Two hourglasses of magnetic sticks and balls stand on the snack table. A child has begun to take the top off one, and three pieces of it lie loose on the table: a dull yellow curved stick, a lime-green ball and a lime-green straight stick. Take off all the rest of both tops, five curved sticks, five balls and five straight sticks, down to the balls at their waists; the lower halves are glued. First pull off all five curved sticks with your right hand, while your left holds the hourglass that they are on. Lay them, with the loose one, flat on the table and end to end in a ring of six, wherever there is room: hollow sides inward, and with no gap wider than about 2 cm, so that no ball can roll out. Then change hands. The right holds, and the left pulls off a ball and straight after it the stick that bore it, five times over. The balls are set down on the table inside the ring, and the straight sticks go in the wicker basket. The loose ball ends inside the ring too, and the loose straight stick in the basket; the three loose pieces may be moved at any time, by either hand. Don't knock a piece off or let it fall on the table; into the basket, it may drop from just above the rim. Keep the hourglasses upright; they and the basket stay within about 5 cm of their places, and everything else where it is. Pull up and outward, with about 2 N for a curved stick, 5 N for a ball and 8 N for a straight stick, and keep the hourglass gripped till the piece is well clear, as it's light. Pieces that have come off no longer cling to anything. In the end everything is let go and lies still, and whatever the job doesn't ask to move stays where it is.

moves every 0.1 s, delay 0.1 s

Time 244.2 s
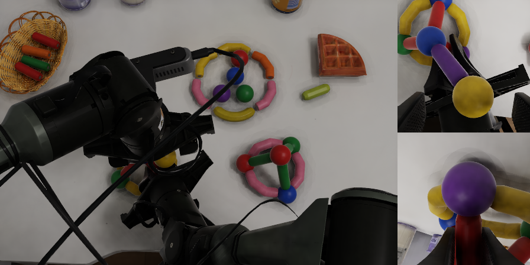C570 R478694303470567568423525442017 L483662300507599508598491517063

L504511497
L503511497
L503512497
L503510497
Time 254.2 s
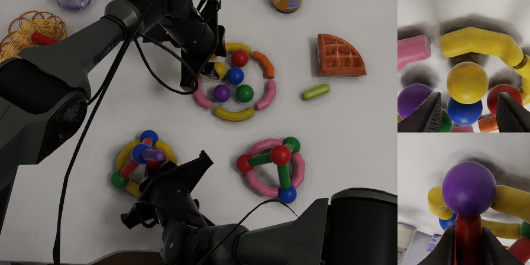C570 R478694303470567568423525442017 L504693352538593501529487595041

L485469468500503506500
L486472465500504506500
L486472465501505506500
L485471466501505506500
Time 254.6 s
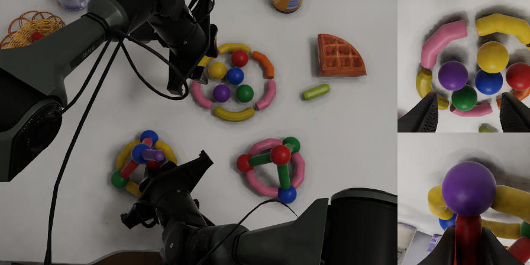C570 R478694303470567568423525442017 L499683344532595500532489594045

L485471466501505506500
L484472466501504506500
L484472465502504506500
L484473465502504507500
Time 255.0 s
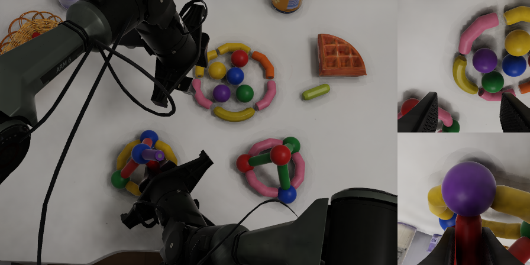C570 R478694303470567568423525442017 L494674334528596500537489592045

L484473465502505507500
L483474465501505507500
L482477463501504508500
L482480461501504509500
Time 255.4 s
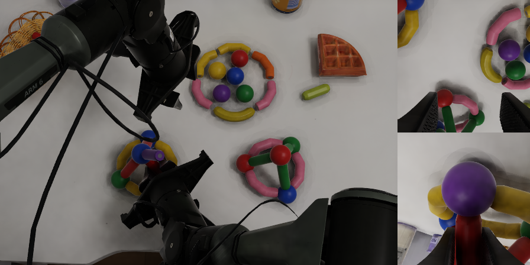C570 R478694303470567568423525442017 L489665324522598501542490590045

L482486459501505510500
L481491458500505511500
L481502460500506512500
L481510462500506513500
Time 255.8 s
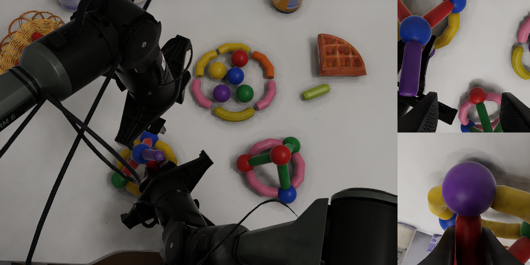C570 R478694303470567568423525442017 L484661312512599501547493588045

L486509474500504510500
L490514483500503507500
L493517489500502505500
L495516492501502503500
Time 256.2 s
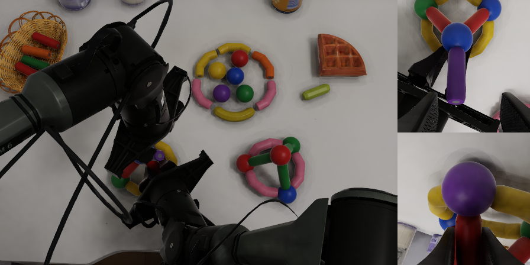C570 R478694303470567568423525442017 L480665304502600499551500586045

L498515496
L499515499
L500515500
L500514500
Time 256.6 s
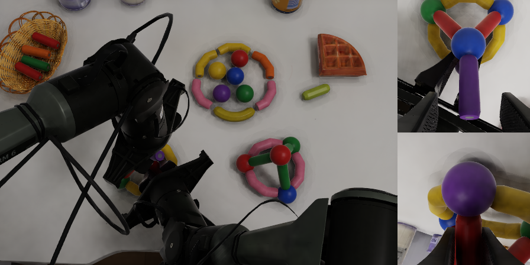C570 R478694303470567568423525442017 L479669302501600499552500585045

L499513500
L499512499
L499512499
L499513499
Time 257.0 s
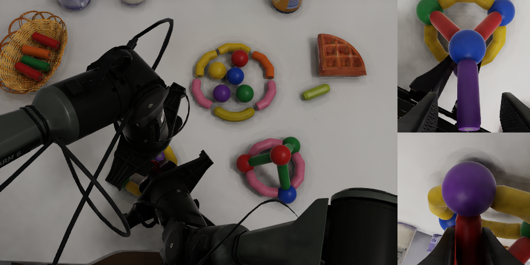C570 R478694303470567568423525442017 L479672302501600500552500585045

L499512499
L498508499
L498506499
L498504499
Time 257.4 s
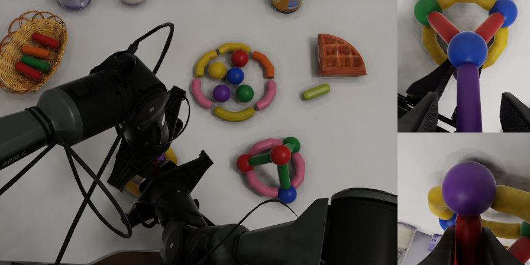C570 R478694303470567568423525442017 L479674302501600500552500585045

L498504499
L498504499
L498504499
L499503499
L500502499
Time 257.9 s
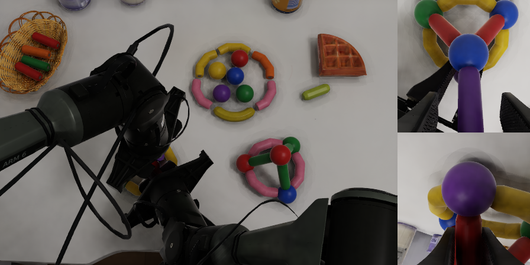C570 R478694303470567568423525442017 L479675302501600500552500585045

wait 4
L501500500
L502499500
hold
hold
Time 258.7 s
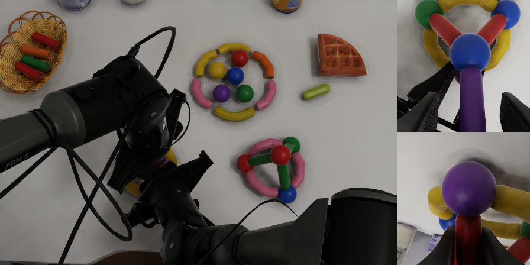C570 R478694303470567568423525442017 L479675302500600500553500585045

L501499501500500500462
L501498501500500500462
L502498501500500500476
L501499501500500500492
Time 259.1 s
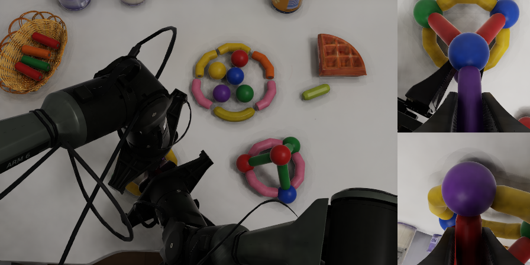C570 R478694303470567568423525442017 L479676302500600500553500585016

L501499501500500500492
L501499500500500500492
L502497500
L503496499
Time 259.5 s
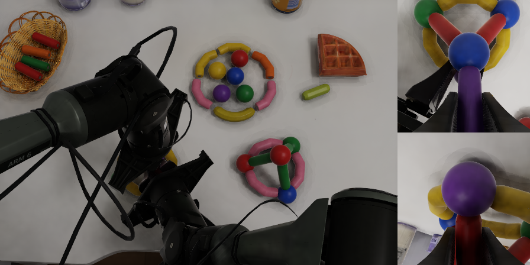C570 R478694303470567568423525442017 L479676302500600500552500585016

L503494499
L504493498
L507489497
L509485495
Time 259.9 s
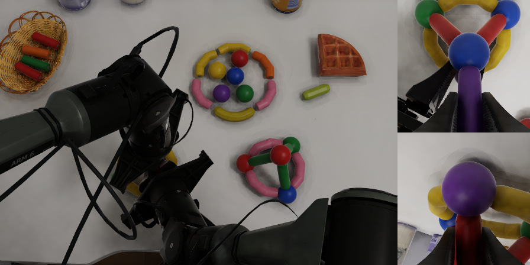C570 R478694303470567568423525442017 L479676302498600500553501585016

L513475493
L516465491501500497490
L510473490
L502485492
